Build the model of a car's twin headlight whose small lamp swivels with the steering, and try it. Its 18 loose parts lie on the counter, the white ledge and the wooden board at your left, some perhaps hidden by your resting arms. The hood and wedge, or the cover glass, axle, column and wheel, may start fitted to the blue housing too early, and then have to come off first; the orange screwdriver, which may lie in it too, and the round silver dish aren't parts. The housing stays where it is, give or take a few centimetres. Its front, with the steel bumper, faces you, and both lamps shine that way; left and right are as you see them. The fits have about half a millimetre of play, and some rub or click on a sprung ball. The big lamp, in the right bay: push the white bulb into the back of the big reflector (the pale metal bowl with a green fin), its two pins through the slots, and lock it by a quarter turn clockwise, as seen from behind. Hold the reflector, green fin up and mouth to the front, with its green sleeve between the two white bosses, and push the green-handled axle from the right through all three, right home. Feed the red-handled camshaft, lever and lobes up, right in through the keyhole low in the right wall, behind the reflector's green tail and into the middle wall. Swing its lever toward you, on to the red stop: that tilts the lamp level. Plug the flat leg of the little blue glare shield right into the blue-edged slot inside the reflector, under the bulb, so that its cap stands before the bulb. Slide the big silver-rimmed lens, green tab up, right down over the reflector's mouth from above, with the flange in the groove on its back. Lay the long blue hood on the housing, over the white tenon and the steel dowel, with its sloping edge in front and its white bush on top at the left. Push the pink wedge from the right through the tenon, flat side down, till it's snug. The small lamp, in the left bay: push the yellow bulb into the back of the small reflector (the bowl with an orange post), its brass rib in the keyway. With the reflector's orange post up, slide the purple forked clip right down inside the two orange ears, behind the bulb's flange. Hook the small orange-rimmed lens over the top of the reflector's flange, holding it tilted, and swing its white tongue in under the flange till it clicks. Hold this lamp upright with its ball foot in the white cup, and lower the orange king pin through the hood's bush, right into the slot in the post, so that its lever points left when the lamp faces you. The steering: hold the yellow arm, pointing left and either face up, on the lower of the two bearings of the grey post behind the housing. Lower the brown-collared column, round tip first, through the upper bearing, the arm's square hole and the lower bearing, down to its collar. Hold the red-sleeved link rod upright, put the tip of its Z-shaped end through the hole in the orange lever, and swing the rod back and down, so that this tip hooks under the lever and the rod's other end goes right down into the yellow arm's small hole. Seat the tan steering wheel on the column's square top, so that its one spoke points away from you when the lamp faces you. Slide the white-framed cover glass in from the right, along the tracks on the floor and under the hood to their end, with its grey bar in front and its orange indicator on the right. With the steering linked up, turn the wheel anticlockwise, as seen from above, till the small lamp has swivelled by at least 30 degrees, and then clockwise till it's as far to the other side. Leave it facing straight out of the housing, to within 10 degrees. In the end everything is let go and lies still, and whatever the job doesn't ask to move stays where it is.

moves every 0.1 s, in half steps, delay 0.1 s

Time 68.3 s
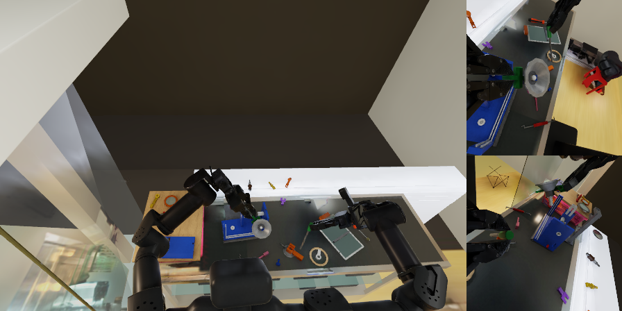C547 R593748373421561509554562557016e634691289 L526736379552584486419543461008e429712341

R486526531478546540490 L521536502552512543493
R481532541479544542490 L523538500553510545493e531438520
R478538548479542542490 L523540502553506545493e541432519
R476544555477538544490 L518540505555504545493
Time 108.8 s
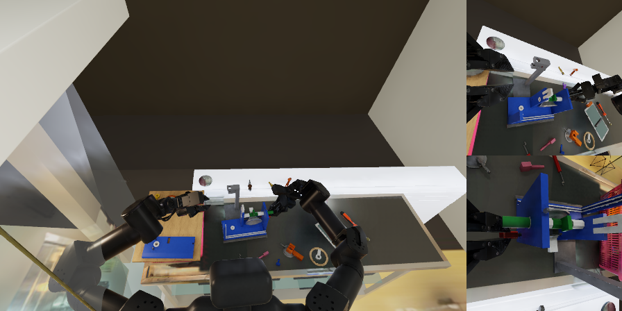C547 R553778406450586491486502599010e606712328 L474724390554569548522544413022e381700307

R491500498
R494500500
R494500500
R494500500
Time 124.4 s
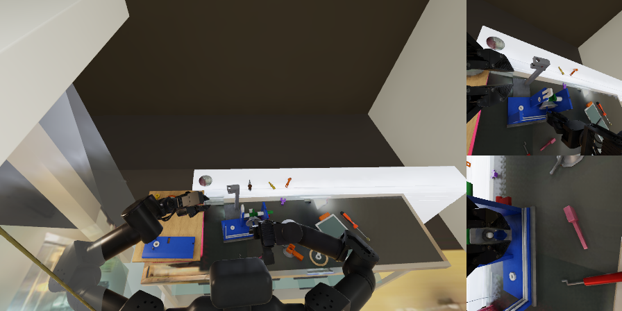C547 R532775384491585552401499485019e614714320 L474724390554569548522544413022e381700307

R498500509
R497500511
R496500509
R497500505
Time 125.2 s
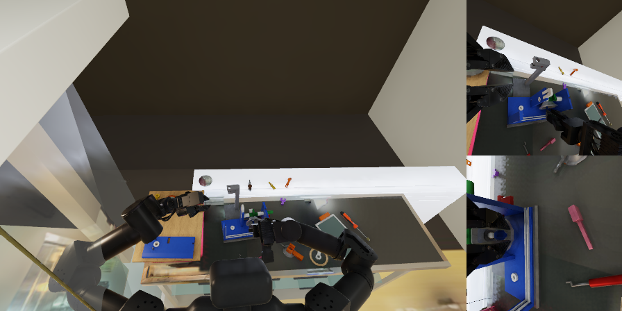C547 R531775386491585552401499485019e613714321 L474724390554569548522544413022e381700307

R498498509
R496500514
R496498516
R497498511
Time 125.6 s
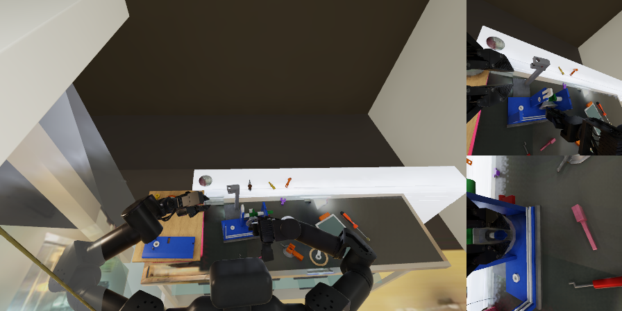C547 R531775388491585552401499485019e612714322 L474724390554569548522544413022e381700307

R498498509
R498498509
R498498509
R498498507
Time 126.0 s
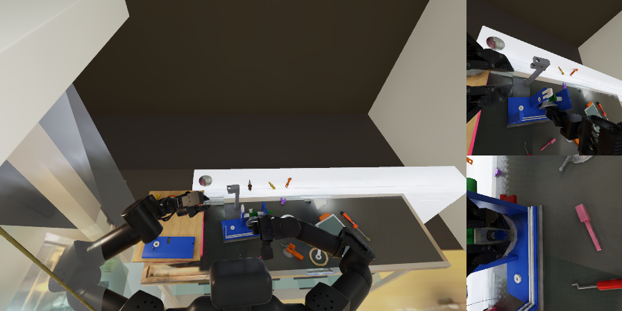C547 R531775389491585551401499484019e612714322 L474724390554569548522544413022e381700307

R498498507
R498496509
R498496509
R500496508
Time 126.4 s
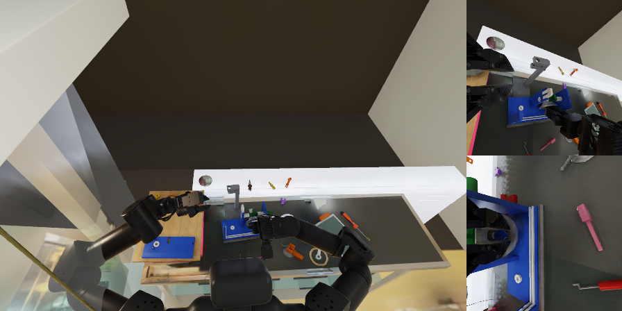C547 R531774390491585551401499484019e611714323 L474724390554569548522544413022e381700307

R500496508502502501490
R500496508
R500496506
R500500500500500500490
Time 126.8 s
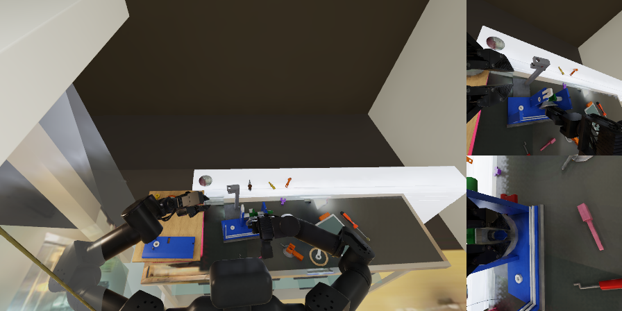C547 R531774390491585551401499485019e611714323 L474724390554569548522544413022e381700306

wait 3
R500500500500500500514 L478516511496502495500
R500500500500500500510 L458530520490504488500
R502482491500500500508 L424556532483500484519
R505466480 L411568538479502479519
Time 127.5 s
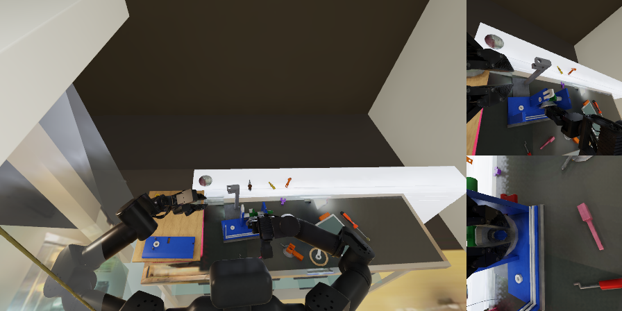C547 R531774389491586551401499485026e611713323 L470727392560566544522540411024e379700302

R504456478 L402576543477502479514
R503456476 L402578543477502479505
R510452464 L408574541479502477500
R520450453 L410572543479502477500
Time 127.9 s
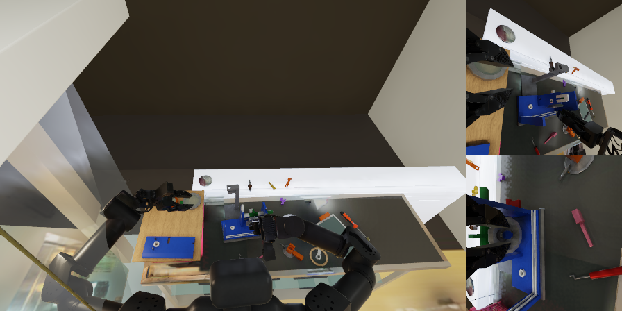C547 R532766384491586551401499485027e615710320 L452739400572561532523523405040e378704299

R550434448 L411570545479502477500
R575418449 L415566545479504477500e557560569
R597414474 L431556541484502480500e562550572
R604418493 L450540537488500481500
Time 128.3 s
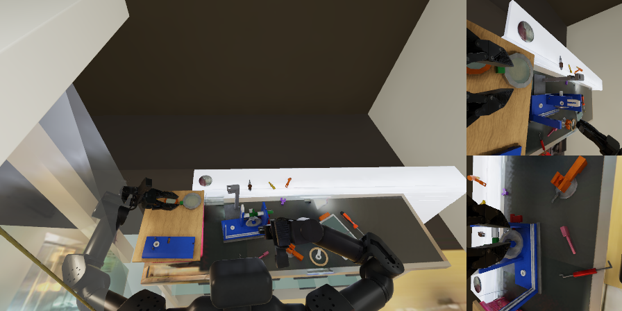C547 R543753373490586550401498484027e624701311 L433752408582554521521505402040e385713308

R612434526 L475520522493500492500
R616448554 L498500513
R583480565 L505494503
R549504569
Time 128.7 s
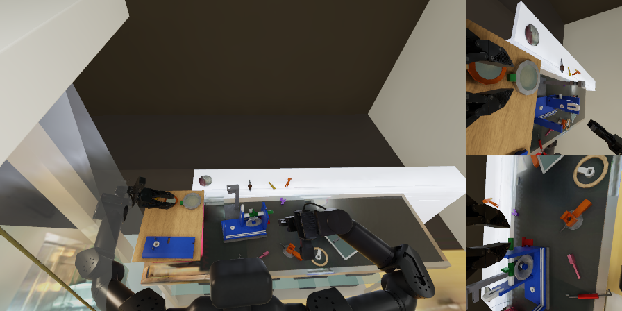C547 R564742379491586551401499484027e631691299 L429756411585549519521500402040e392716316

R516512539
R503504512
hold
hold
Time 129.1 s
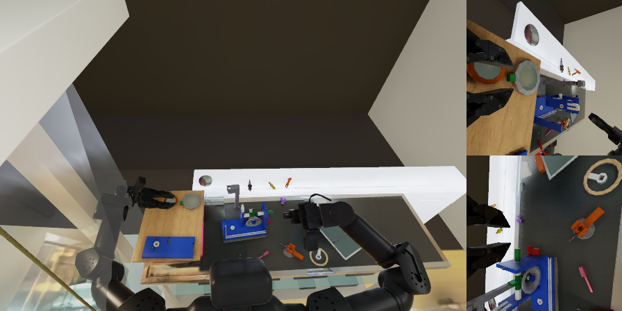C547 R568742386491585551401499485027e630692301 L429756411585549519521500402040e392716316

hold
L516508504
L527516507
L532520503
L521514500
L516512499
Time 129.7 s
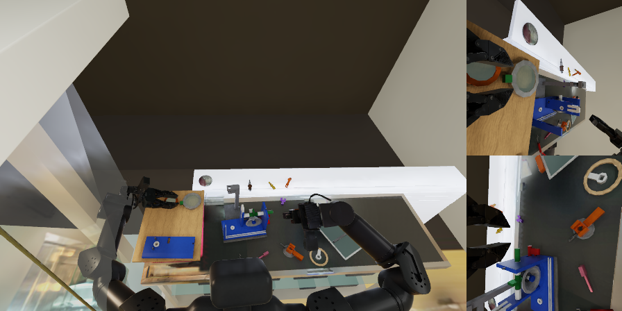C547 R568742386491585551401499485027e630692301 L433758413585549519522501402040e393717316

L515512502
L517512501
L515510500
L510508499
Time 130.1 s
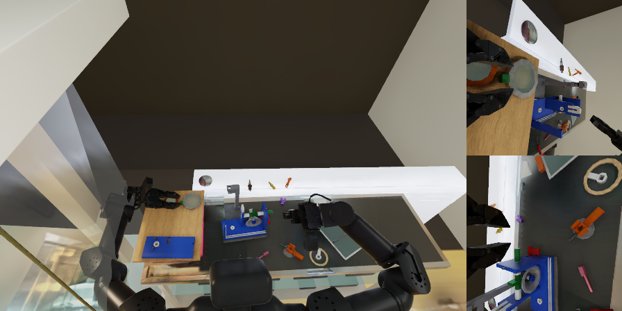C547 R568742386491585551401499485027e630692301 L435759413585549519522501402040e394718317

L510510499
L513510501
L513510501
L508506500
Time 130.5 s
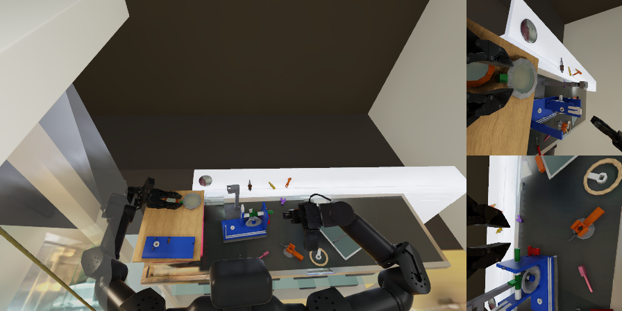C547 R568742386491585551401499485027e630692301 L437761414585549519522501402040e394718317

L506506498
L502504499498500501460
L501504498498500501460
L502502499500500500470
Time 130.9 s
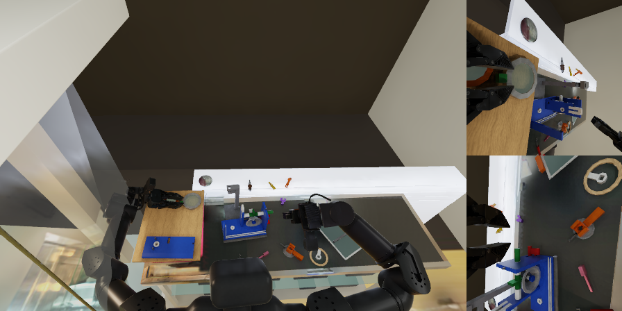C547 R568742386491585551401499485027e630692301 L438761414585550519522500402024e395718317

L502502499500500500483
L502502499500500500483
L500502500500500500483
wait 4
L500478500
L500454500
L499436502
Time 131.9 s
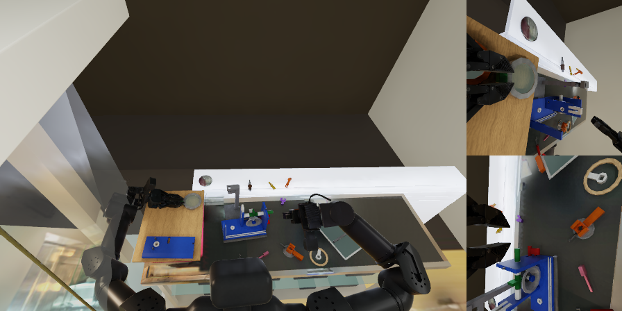C547 R568742386491585551401499485027e630692301 L438760413585550518522499402018e394718316

L497430505
L515436487508506506490
L533440470514514513490
L552434450519520522490
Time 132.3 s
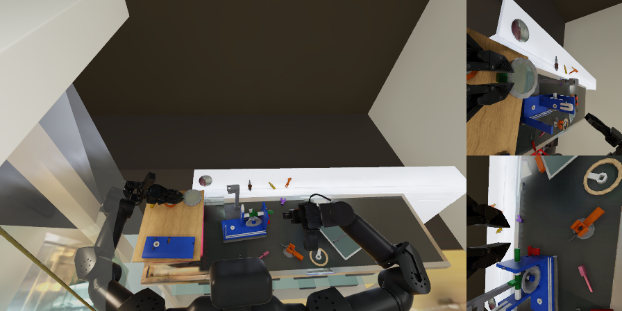C547 R568742386491585551401499485027e630692301 L441749411584552517519502402018e390713314

L561428437520524527490
L569422430523528529490
L570426434523528531490
L575428435525528530490e495476504
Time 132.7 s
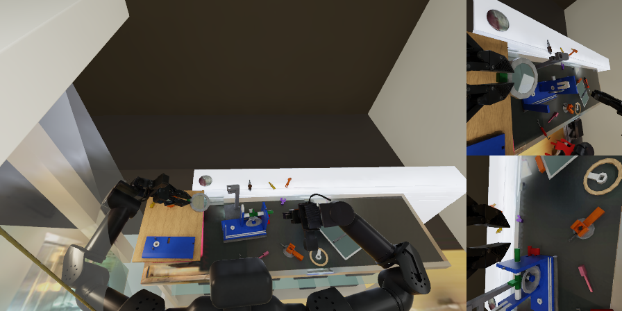C547 R568742386491585551401499485027e630692301 L453737399574566512500517402018e384707309

L577428436525530530490e504480515
L582432439526532532490
L587438441526532534490
L593448446528534533490
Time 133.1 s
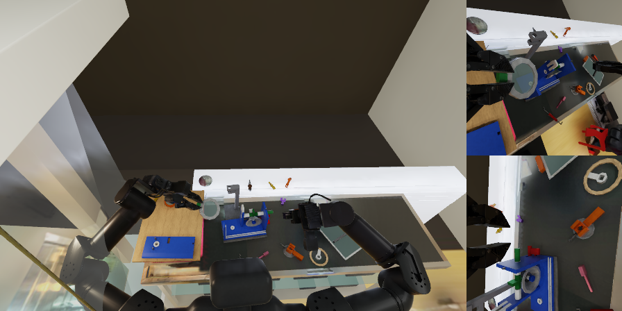C547 R568742386491585551401499485027e630692301 L468726386559580510475530408018e386702313

L594458452529536535490
L597474460530536537490
L601484467530538537490
L601502475528538538490
